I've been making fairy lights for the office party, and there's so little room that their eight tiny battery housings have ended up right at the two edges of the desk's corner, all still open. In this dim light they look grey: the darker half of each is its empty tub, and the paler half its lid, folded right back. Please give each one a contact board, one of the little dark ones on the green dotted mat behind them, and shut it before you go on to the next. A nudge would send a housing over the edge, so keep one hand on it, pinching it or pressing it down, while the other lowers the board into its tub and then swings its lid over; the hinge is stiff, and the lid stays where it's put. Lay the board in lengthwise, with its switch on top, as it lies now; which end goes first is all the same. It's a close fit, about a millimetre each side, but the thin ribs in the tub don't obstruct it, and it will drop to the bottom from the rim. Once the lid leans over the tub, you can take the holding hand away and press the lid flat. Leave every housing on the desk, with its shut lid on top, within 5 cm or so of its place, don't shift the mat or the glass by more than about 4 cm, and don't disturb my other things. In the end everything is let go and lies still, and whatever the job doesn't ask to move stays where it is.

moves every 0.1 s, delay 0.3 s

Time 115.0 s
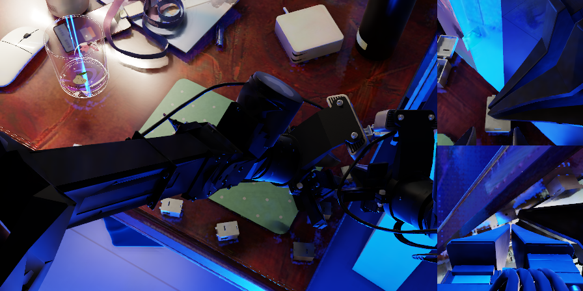C558 R547669348459560569409466475000 L544670347578560519524500403025

R511485504501501499500 L501497500
R509495500 L501496500
R503499499 L501496500
L501497500
L501497500
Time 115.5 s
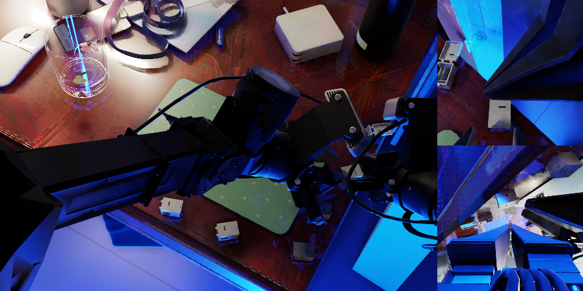C558 R550663349460558571409467475000 L544668346578560519524500403025

L501497500
L501498501
hold
hold
hold
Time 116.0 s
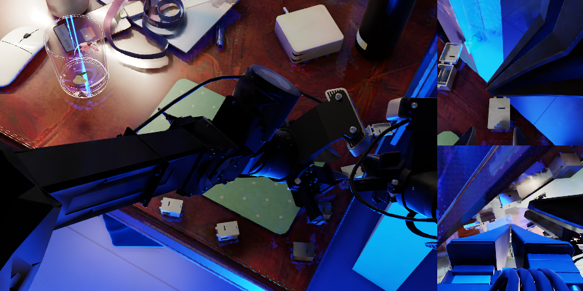C558 R550664349460559570409467476000 L544667346578559519524500403025

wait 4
L499494502
L498487503500501499500
R496500501502494499514 L493488512500502498500
R491501502503488497505 L489492519501503497500
R484501503506480495506 L481499531501504495500
R481502502507475493500 L477506537500506494500
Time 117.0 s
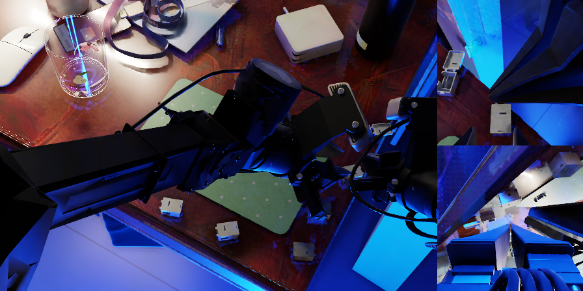C558 R550663349460559570409468475002 L544664347579558518522500402025

R478502501508472492514 L479508533500506495505
R477502501508471492511 L484505525500506496505
R478503500508471492511 L491505514500505497500
R478503499508471493507 L495507507499504498500
R481504498506474494500 L497508503
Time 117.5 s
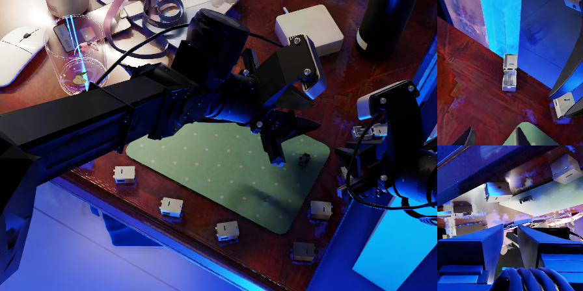C558 R542662352444556560420481443017 L535662364586549515517501401028

R484504496505478495500 L499506500
R489508495503484496500 L500504498
R491512495501488498500 L500505498
R494514496500492499500 L500505498
R495514496500494500500 L500505498
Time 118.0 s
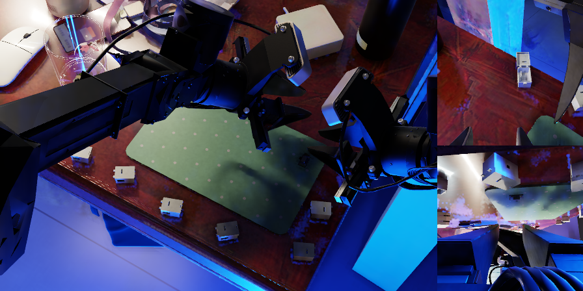C558 R535663354430557543446498416026 L533662368588547512513501401030

R496511497499496501500 L500504498
R497508497499497502500 L500502499
R497504497
R497501497
R498501497
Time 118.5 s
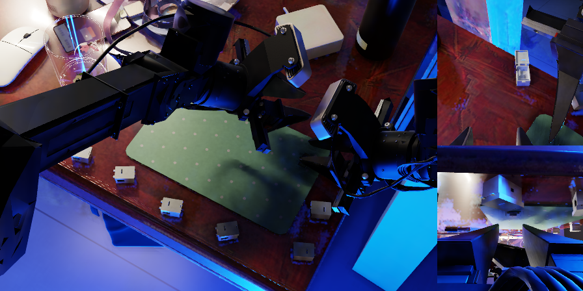C558 R533668354428558538454501411026 L533663367587547512513501401030

R498502497
R498502497
R498501496
R499501497
R500501498
hold
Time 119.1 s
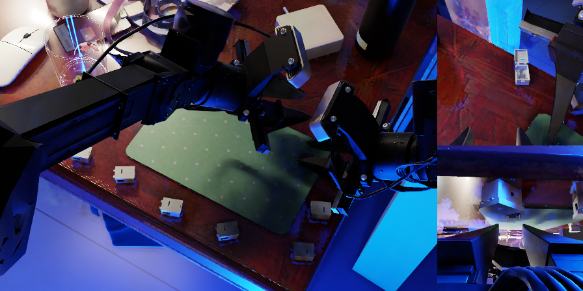C558 R532669354427558537455500411026 L533663367587547511513500401030

hold
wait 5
R500506500
R501511500
R501507501501501499486
R500500502502501500486
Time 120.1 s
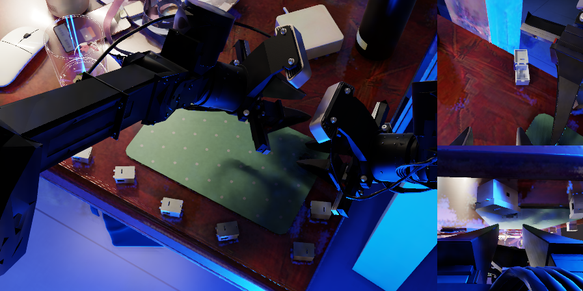C558 R532669353426557536456499410026 L533663367587547511513500401030

R501500502501501499493
R501500502
R501500502
R501500502
R503494502500502499506
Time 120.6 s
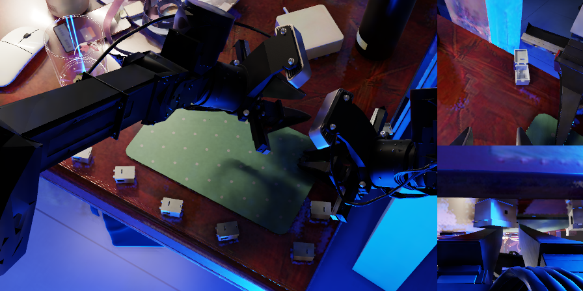C558 R532671353426557536456499410017 L533663367587547511513500401030

R504488503500503500500
R509481505499509502500
R513477506498515504500
R520483509497523506500
R524489512496529507500
R526494514495532508500 L509501497
R525494515496533509500 L518501495500500499500
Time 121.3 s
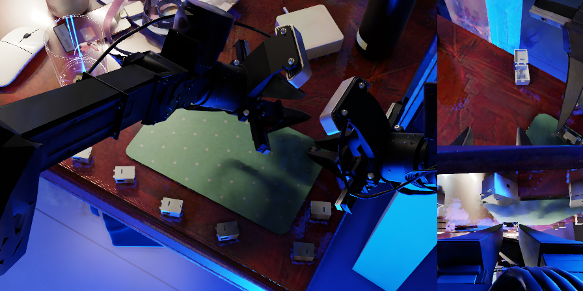C558 R536665354430557544444496417017 L533663367587547511513500401030

R526494515497534509500 L525502493
R527494515497534509500 L527502495500499498500
R523494513498528508500 L524505497
R519495511498523507500 L521509498
R514495508499517505500 L516509499
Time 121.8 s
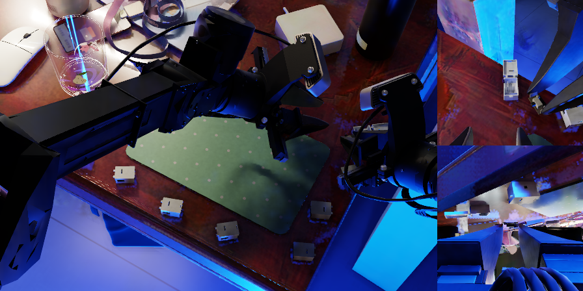C558 R548665358454556569412483455017 L541664364588546509511500401030

R510495506500513503500 L513507500
R506500505501509502500 L509505503
R504506504501506502500 L508505504
R503507503501503501500 L506506504
R502505502 L505506504
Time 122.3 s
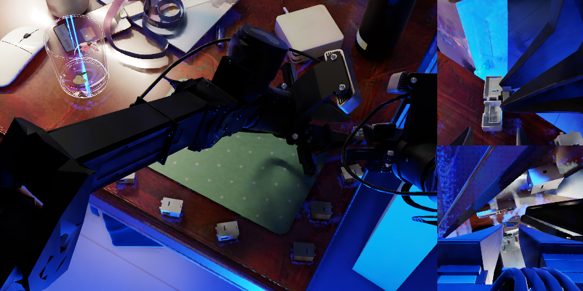C558 R555665361473556578404475484017 L549668362589546509510499401030

R501500503 L504506504
R501499503 L504505504
R501498503 L502503503
R501498503 L501500503
R501498502 L501498503
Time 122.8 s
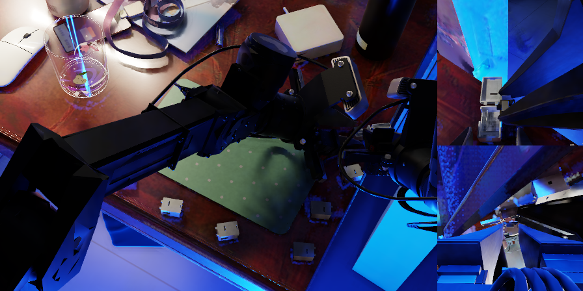C558 R555668361474557578404474487017 L552672362588546509511499401030

R501497502 L500499503
R501498502 L500499503
L500499503
L500499502
hold
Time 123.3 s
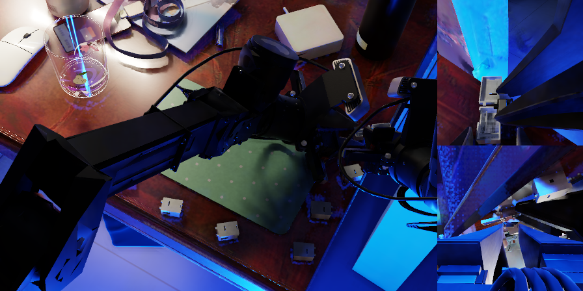C558 R555667362475556579404474488017 L552672362588546510511499401030

hold
hold
hold
R497499503 L500500500500500500478
R495499507 L500500500500500500478
R495500507 L500500500500500500489
